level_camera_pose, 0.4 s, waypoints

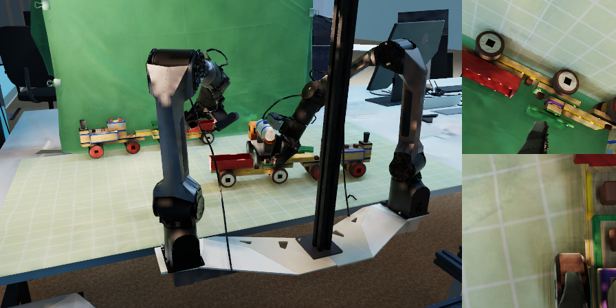R 142 425 1068, -47 88 -8, -16 0 99, 50. L -97 319 1103, -25 69 67, -73 32 -60, 72. Camera 499, 0 36 93, 100 0 0
R536606517453588492484500599050 L476580526475569567427532440072

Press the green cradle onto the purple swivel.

R544597521454589494487500599070 L476580526475569567427532440073
